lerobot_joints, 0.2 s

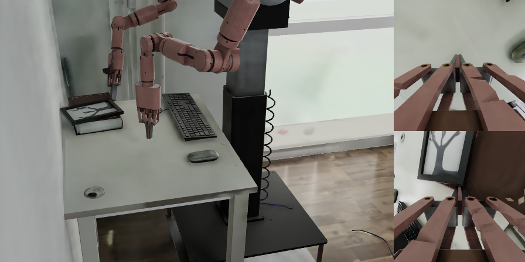R joints -79 65 81 -67 73 61 -27, 489 -255 67, 19 57 -80, 43 -78 -45, 0. L joints -115 -109 141 -67 -11 88 58, 397 123 68, 1 0 -100, -81 59 -1, 0. Torso joints 243. Base. Head 0 52. Camera 612 1663 867, -22 -86 -45, -97 24 0
{"right_j1.pos": -78.7, "right_j2.pos": 64.8, "right_j3.pos": 80.6, "right_j4.pos": -67.0, "right_j5.pos": 73.2, "right_j6.pos": 61.3, "right_j7.pos": -26.9, "right_grip.pos": 0, "left_j1.pos": -115.4, "left_j2.pos": -109.2, "left_j3.pos": 141.3, "left_j4.pos": -66.7, "left_j5.pos": -11.5, "left_j6.pos": 88.1, "left_j7.pos": 57.9, "left_grip.pos": 0, "t1.pos": 242.9, "forward.pos": 0.0, "left.pos": 0.0, "turn_left.pos": 0.0, "pan.pos": 0.0, "tilt.pos": 51.6}

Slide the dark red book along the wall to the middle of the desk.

{"right_j1.pos": -78.7, "right_j2.pos": 63.3, "right_j3.pos": 79.7, "right_j4.pos": -67.3, "right_j5.pos": 75.5, "right_j6.pos": 59.9, "right_j7.pos": -30.4, "right_grip.pos": 0, "left_j1.pos": -115.4, "left_j2.pos": -109.2, "left_j3.pos": 141.3, "left_j4.pos": -66.7, "left_j5.pos": -11.5, "left_j6.pos": 88.1, "left_j7.pos": 57.9, "left_grip.pos": 0, "t1.pos": 242.9, "forward.pos": 0.0, "left.pos": 0.0, "turn_left.pos": -0.1, "pan.pos": 0.0, "tilt.pos": 51.6}
